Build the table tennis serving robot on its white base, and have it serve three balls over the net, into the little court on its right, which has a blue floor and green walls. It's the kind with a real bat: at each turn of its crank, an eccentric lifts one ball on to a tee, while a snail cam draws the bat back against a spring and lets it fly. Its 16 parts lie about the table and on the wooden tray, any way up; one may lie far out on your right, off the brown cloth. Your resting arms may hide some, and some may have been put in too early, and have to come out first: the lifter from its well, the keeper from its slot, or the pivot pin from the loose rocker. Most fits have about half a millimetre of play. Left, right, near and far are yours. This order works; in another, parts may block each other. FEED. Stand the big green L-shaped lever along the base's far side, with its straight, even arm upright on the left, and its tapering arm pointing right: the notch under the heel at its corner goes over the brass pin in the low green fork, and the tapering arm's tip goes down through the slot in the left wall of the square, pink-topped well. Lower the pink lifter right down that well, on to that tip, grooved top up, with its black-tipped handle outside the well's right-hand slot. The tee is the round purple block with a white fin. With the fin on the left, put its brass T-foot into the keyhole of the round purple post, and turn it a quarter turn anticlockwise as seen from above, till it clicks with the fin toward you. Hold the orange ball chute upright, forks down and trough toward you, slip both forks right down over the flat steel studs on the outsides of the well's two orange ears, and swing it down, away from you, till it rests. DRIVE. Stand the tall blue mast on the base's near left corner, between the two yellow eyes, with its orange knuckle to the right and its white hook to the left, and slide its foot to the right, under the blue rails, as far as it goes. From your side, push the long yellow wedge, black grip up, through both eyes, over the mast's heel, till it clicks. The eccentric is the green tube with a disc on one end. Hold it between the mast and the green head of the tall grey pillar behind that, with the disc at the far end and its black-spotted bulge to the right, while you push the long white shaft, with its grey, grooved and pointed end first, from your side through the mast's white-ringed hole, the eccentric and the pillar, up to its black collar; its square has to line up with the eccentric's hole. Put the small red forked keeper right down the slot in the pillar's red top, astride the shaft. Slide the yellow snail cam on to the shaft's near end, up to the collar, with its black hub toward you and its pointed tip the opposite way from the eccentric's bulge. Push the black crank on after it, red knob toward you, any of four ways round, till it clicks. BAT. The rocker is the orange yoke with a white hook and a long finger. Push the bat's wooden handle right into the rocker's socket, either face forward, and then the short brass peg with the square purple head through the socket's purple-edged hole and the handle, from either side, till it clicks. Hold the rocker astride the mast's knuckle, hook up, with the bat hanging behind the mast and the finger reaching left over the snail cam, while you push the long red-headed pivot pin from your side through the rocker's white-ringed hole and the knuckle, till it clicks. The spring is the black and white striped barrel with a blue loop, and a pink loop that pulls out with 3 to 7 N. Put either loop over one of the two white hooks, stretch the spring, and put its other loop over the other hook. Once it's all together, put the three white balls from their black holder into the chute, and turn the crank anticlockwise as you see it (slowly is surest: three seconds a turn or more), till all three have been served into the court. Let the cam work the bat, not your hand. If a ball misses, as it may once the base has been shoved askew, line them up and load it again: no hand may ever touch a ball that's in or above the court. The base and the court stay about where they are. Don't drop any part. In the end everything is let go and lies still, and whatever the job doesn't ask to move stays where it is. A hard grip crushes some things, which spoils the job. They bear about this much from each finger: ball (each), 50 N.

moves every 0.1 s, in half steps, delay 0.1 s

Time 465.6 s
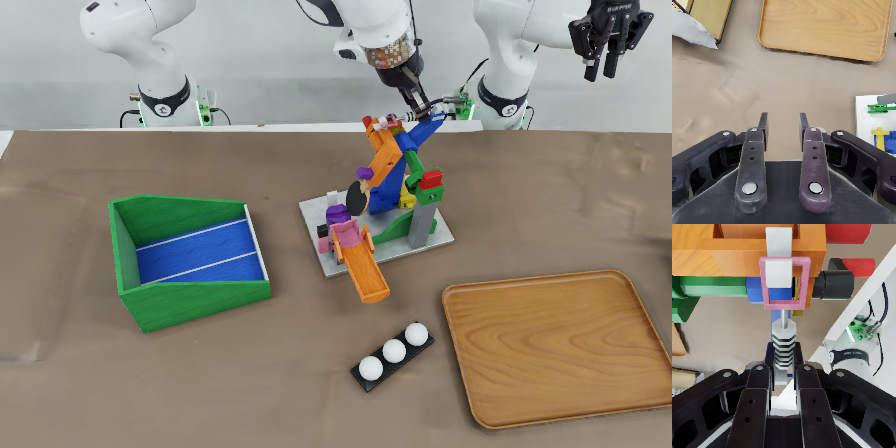C555 R542666425541590515468498595016e420588486 L613641424511594467404502472031e638608558

R496494498
R490494494
R490494494
R486496492498500496490
R480496487
R480496487
R480496489
R482496489
R482496491
R482496491
R484496491
R484496491
R484496491
R484496491
R488496494
R494494496
R500494500
R502494500
R500494500500500498514
